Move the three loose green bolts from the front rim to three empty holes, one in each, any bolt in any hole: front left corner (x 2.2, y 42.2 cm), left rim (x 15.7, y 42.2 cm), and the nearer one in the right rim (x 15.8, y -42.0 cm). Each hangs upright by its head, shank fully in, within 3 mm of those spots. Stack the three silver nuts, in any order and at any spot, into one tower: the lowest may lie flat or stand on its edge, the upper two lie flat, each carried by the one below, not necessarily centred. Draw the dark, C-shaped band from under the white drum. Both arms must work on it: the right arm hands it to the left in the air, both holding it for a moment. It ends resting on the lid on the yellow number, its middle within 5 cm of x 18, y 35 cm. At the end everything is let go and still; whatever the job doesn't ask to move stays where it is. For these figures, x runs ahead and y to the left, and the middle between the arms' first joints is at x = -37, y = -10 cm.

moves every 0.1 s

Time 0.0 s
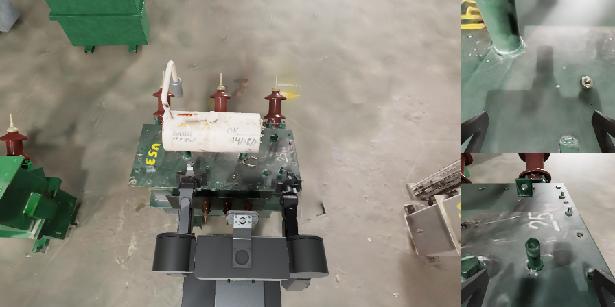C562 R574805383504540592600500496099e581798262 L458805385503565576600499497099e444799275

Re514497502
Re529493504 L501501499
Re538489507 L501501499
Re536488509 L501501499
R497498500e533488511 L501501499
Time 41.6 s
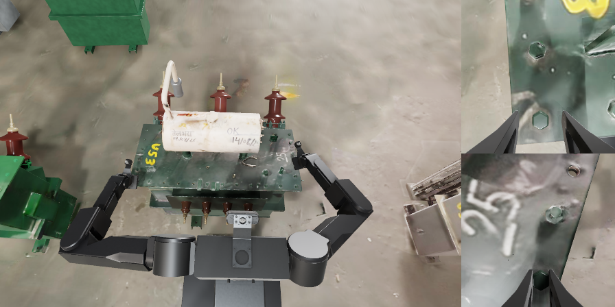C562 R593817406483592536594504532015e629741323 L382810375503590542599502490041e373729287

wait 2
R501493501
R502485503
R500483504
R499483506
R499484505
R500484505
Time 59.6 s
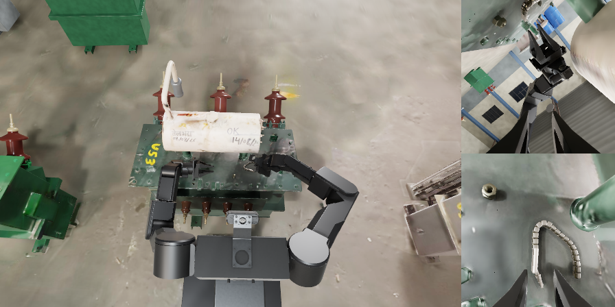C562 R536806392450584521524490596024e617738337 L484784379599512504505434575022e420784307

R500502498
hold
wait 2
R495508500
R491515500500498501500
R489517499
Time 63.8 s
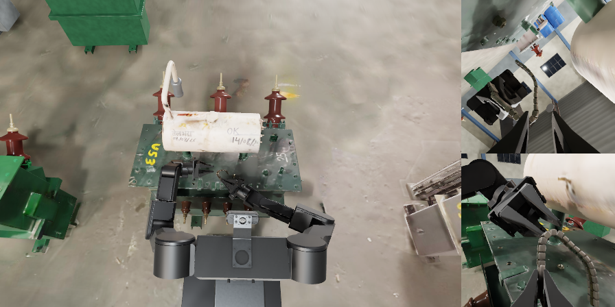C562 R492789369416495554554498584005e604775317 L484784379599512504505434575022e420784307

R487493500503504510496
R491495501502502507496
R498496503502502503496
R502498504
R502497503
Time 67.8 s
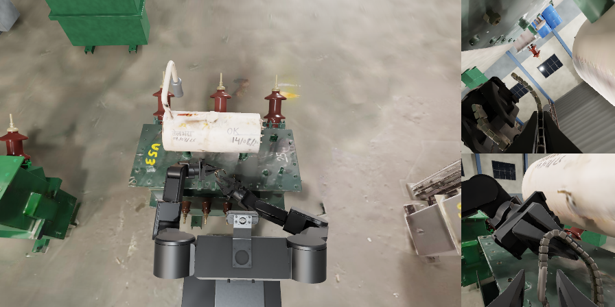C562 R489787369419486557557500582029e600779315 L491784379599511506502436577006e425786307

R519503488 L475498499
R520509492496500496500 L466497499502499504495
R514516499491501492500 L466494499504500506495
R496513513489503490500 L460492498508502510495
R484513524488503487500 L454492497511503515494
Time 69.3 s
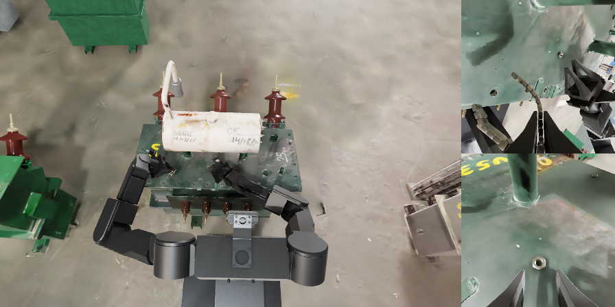C562 R478808394436552556569507572029e579772335 L434788381565573518565433536006e384752298

R494505506 L472491512512504519495e486471502
R494503505 L471491513512505519495
R494502505 L477493517512505517495
R494501504 L477498519512504518495
R495500504 L478501522512503518495
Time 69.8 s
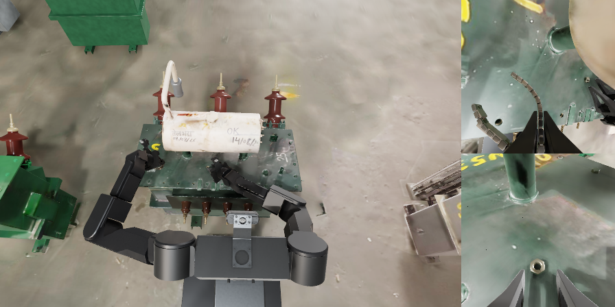C562 R477811395436553556569507572029e577772335 L421786390539586533587454516006e380743300

R495499504 L478505523511503518495
R495498504 L482510527511503517495
R495497503 L484514530511503517495
R496497502 L489521532511503516495
R496497502 L494526534511504515495
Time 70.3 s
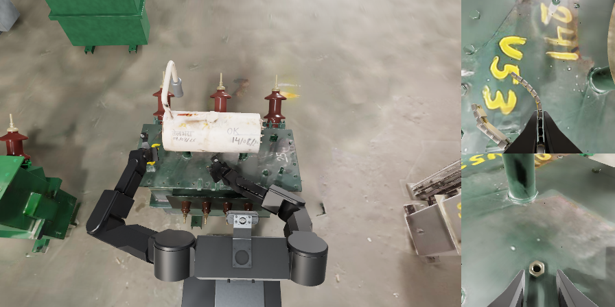C562 R477811395436553556569507572029e576772336 L409793404511584552599485503006e383743305

R496497502 L495527531508503514495
R497497501 L493525529507502513495
R499498501 L497522519506502508495
L499523509503500504495
L501518503
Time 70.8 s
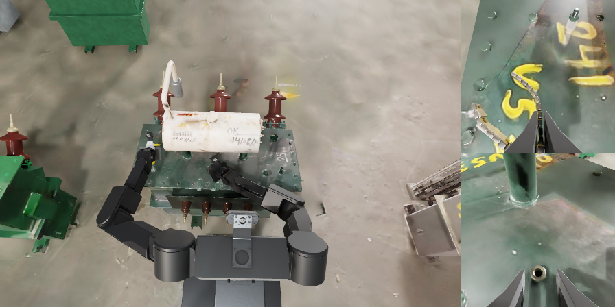C562 R476810396436552556569507572029e575772336 L405803415498578562600502500006e388748311

L505515500
L506512500
L505510500
L505508500
L506508500
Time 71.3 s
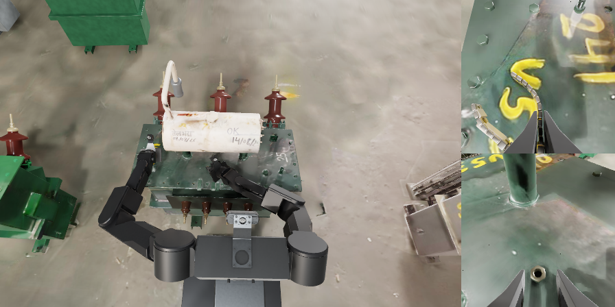C562 R476810396436552556569507572029e575772336 L405806414498579562600502501006e388749312

L507507500
L507506500
L507506500
L506505501
L507504501
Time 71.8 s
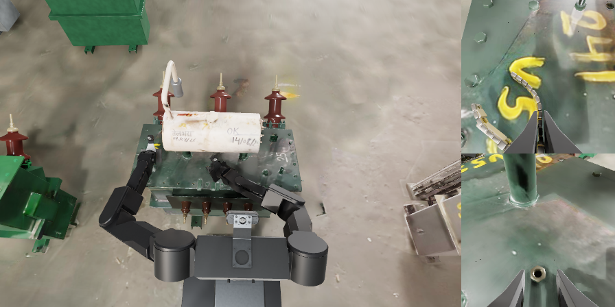C562 R476810396436552556569507572029e575772336 L405808414498579562600502501006e389750312

L506504501
L506503501
L506503501
L506502501
L503500500
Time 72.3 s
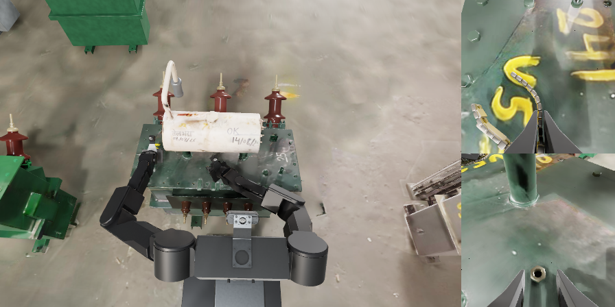C562 R476810396436552556569507572029e575772336 L407809414498579562600502500006e389750312

hold
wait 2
R498505501 L499504499
R495509503 L499508499
R494510503 L500510498
R494507502 L501510498
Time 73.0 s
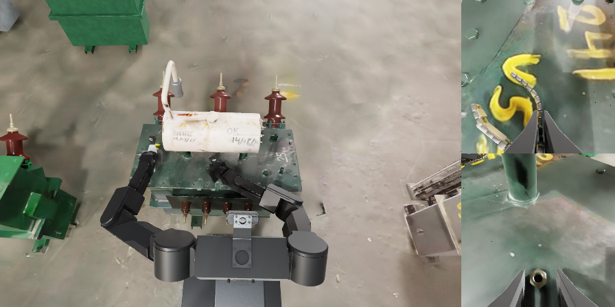C562 R474813397436552556569507572029e573772337 L406811414498578562600502500006e390751312

R497504502 L501506499
R498503502 L501504500
R499502501 L500503500
R499502499 L501502499
R499502499 L501502499499500500518
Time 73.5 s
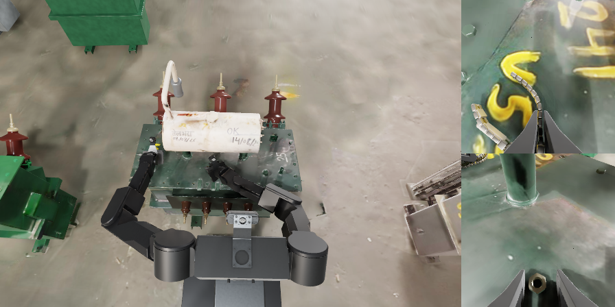C562 R474813398436552556569507572029e572772337 L406812414498579562600502500008e390751312

R499502499 L501502499499501500518
L501501500500501500514
hold
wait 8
R500501499500500500491 L500489502
R500501499500500500491 L499478503
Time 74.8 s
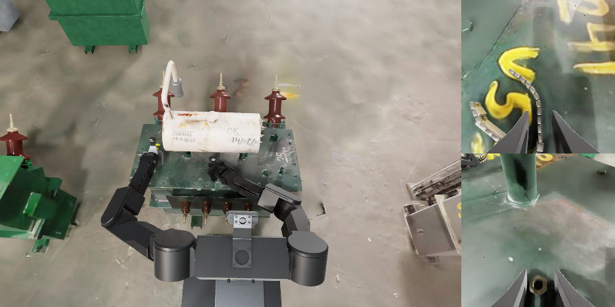C562 R473813398436552556569507572026e572772337 L407813413499580560600502499022e390751312

R501500499500500500486 L499467503
R501500500500500500491 L498456504
R501500500500500500484 L495463484503499500508
R501500500500500500486 L496473465503499499508
R509490499500500500487 L499486456
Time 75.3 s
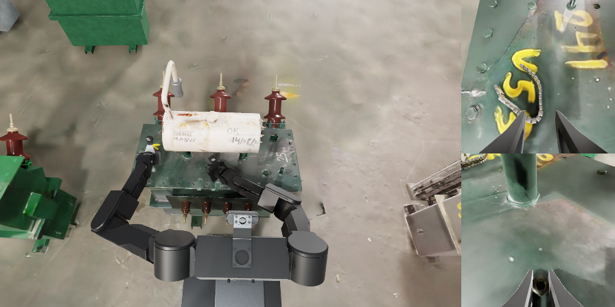C562 R473813397436552556569507572014e573772337 L406801405497580560600503500029e384746305

R516481499500500500487 L502492460e484493465
R529479491 L504488475e491496476
R539483483 L503489484
R549486476 L498489493
R553491469 L496490498
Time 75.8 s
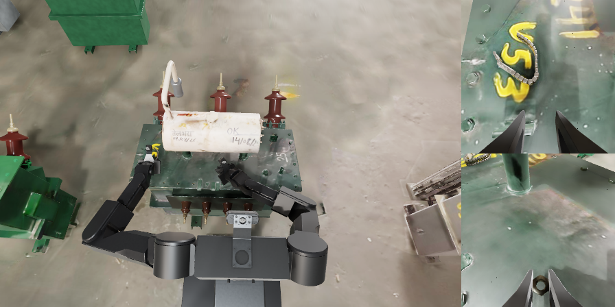C562 R489807390436553555568506573014e590771332 L408800395499580560600503498029e380744296

R556490470 L496492500
R555486472 L497493500
R549485475 L497493500
R544488477 L497493500
R529497487 L497495500
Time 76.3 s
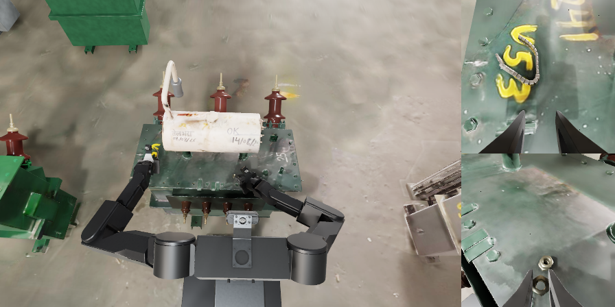C562 R514804378436553555568506573014e612767320 L407799395499579561600503499029e380744296

R518504497 L498497500
R501504503
R494503507
R491501506
R491499506
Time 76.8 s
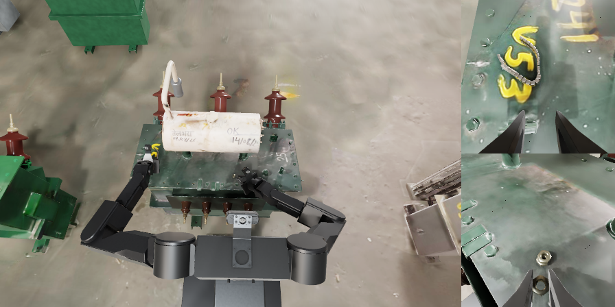C562 R513806378435553555568507573014e613767319 L407798395499579561600502499029e379744296

R496501506
R498501507
R497498505
R496497505
R497497505
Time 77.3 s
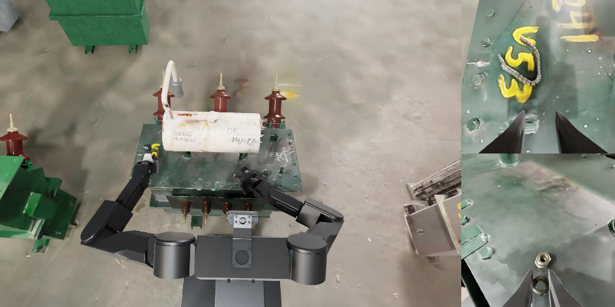C562 R513807379436554555569508572014e612768319 L407798395499579561600502499029e379744296

R497496505
R498495505
R498495505
R499494505
R499494504
R499495504
R499496503
R499497502
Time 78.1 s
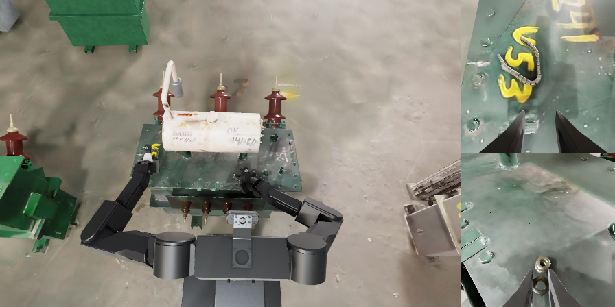C562 R512807380436553555568507573014e611768320 L407798395499579561600502499029e379744296

hold
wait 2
R496503504
R491507507
R491508509
R494507509
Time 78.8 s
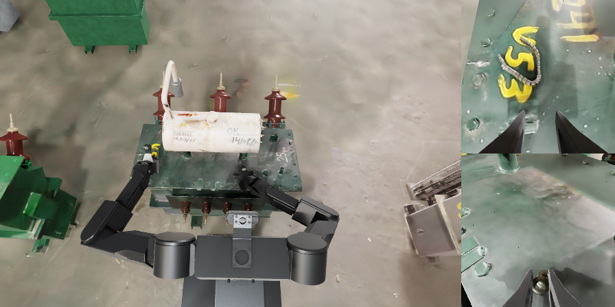C562 R509808383435552556568507573014e608769322 L407798395499579561600502499029e379744296

R498506507
R499505505
R499504502
R500503501
R500502500
